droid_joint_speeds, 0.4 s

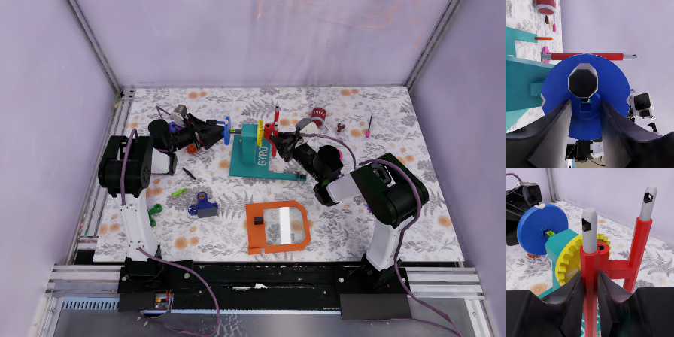R joints 28 105 35 77 -14 2, 389 -36 181, 71 69 15, 69 -72 0, 14. L joints -7 122 52 65 56 -88, 433 137 146, 54 -84 -2, 2 -1 100, 27. Camera -194 15 965, 51 2 -86, 1 -100 -1

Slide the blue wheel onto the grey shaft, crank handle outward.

[0.00, 0.00, 0.00, 0.00, 0.00, 0.00, 1.00, -0.02, 0.00, 0.01, 0.00, -0.02, 0.00, 1.00]
